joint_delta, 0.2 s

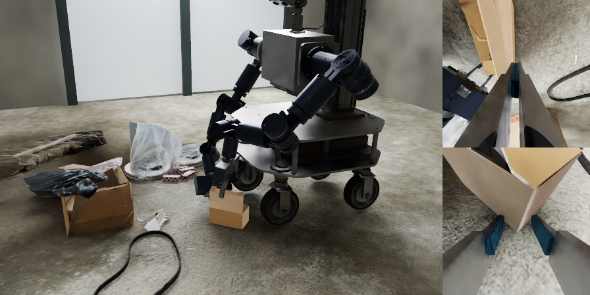R joints 124 -90 -9 29 -26 26 -128, 332 -14 23, 8 74 -67, 99 -1 10, 37. L joints -137 -89 -18 70 -42 -78 -20, 352 88 147, 11 -14 -98, 68 73 -3, 0. Camera 910 1612 944, -32 -88 -34, -94 34 0

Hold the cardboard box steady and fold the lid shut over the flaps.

R500500500500500500500495 L534498482469461547545500
